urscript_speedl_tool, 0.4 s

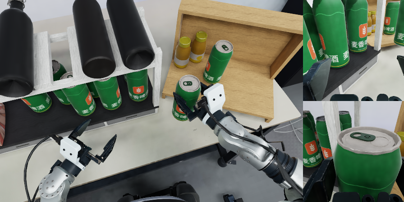R 95 479 314, -56 8 82, 83 1 56, 66. L -139 533 216, 51 3 86, 86 1 -51, 85. Camera 681, 0 87 50, 100 0 0

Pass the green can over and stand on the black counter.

speedl(in_tool([0.001, -0.114, 0.028, 0.30, 0.00, -0.01]), a=5) # right
rq_move(101) # right
speedl(in_tool([0.004, 0.038, -0.005, -0.28, 0.00, 0.01]), a=5) # left
rq_move(0) # left
